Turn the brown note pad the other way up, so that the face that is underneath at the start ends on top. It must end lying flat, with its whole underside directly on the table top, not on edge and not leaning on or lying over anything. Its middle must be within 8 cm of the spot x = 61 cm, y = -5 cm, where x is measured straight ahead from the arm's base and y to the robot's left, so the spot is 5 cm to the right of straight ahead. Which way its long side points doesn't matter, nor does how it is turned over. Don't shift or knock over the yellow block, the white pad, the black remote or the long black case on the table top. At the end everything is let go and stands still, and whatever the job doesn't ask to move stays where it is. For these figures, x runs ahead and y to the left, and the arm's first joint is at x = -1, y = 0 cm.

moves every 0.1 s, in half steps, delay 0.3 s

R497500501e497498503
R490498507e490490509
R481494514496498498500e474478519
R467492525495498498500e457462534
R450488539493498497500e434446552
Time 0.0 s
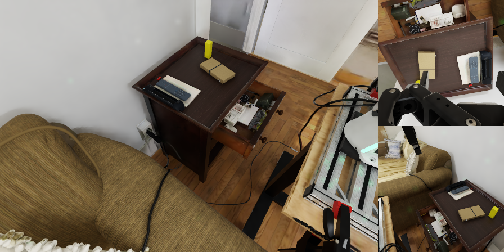C556 R557545361484597518421498439088e667473280

R434488556492496494500e412434571
R422494573488496493500e389426589
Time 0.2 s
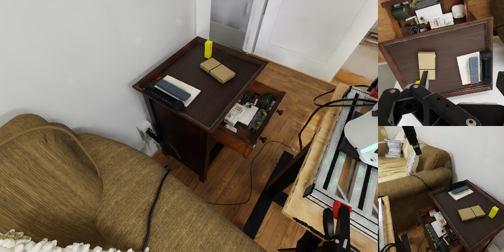C556 R557545362484597517421498439088e666472280

R412504590487496490500e368424606
R403516608485496489500e352428623
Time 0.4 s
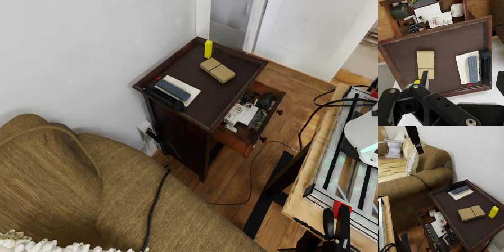C556 R554544363484597516421497439088e663470283

R396530623485496489500e339440639
R392548636483496488500e330454653
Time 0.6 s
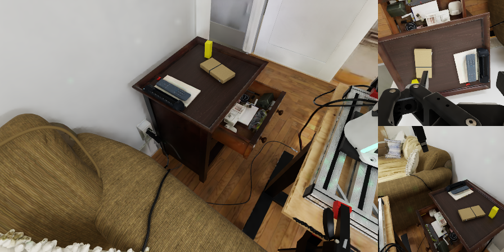C556 R550544366485598514421497438088e658465287

R392568647484496486500e323474665
R394590657484496486500e320496672
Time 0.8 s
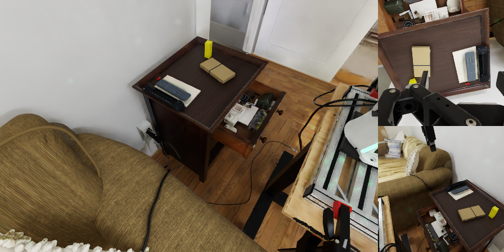C556 R544545372487599510421496439088e649461294

R399610661486496487500e322522677
R404632663486496487500e326546677
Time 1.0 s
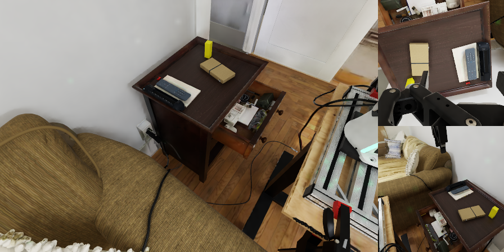C556 R537548380489599506421495439088e639457304

R415650664489496486500e334570674
R428666660489498486500e345592670
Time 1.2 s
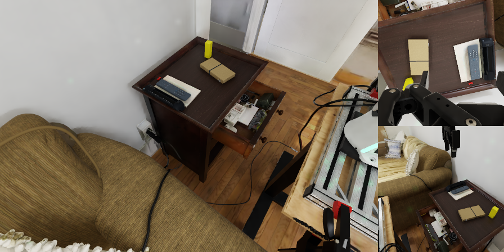C556 R531554390491600502421495439088e627456315

R440678653489498486500e359612663
R453686643490498487500e373628652
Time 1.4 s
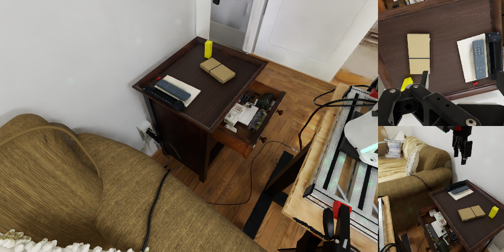C556 R525564400494600499421495439088e616459326

R466690633492496488500e389638639
R476690620493496490500e405644622
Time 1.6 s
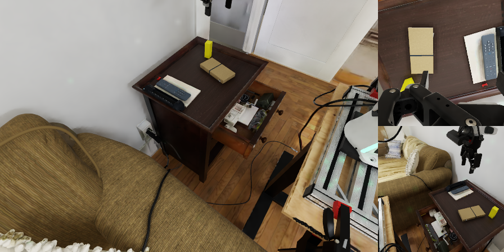C556 R521580412499600494420496440088e603466340

R487686605493496490500e420646607
R495674592495496491500e436644592
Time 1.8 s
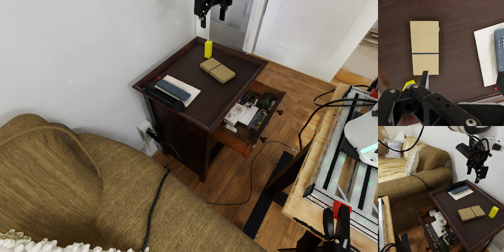C556 R520591419501600492420496441088e597472348

R500658579497496492500e449636576
R503638567499494493500e460622561
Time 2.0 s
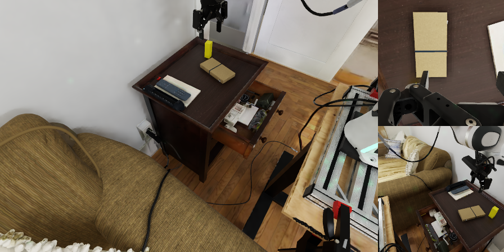C556 R519609427505599489419498441088e589484358

R504614556498494495500e470606548
R501584546499494497500e479584537
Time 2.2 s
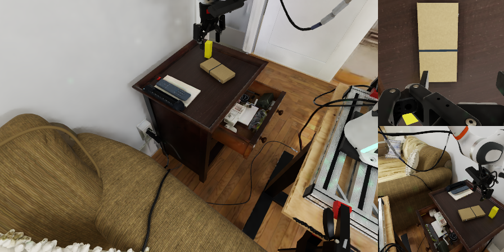C556 R520619431507599487419498441088e586491363

R498554539e487560525
R494524533e494536515
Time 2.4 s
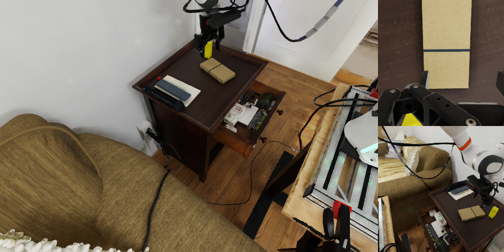C556 R522631434509599486419499441088e583499367

R493504525
R491494520
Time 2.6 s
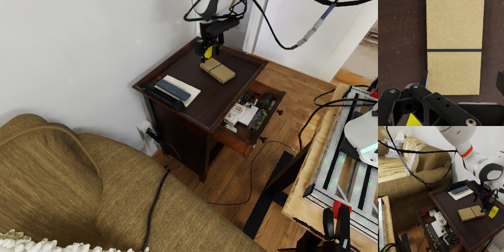C556 R523638436511598485420500440088e581505370

R493492516
R495494515
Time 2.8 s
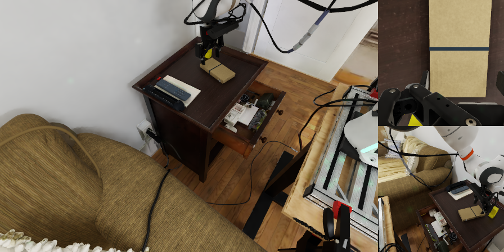C556 R523640437511598485420500440088e581508371

R496496514
R500498511
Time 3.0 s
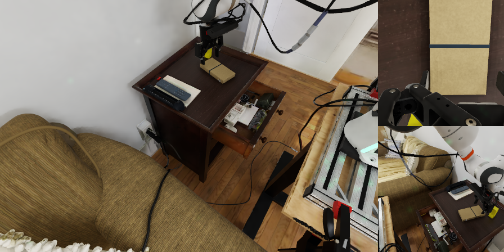C556 R522640437511598485420500440088e581508371

R501500507
R501502503
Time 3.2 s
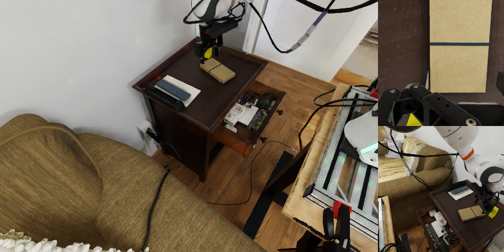C556 R522639438510598486420500440088e581508371

hold
hold
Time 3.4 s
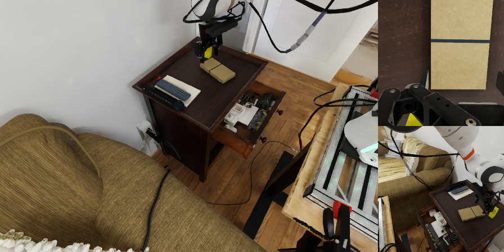C556 R522639439510599486421500439088e581508371

hold
hold
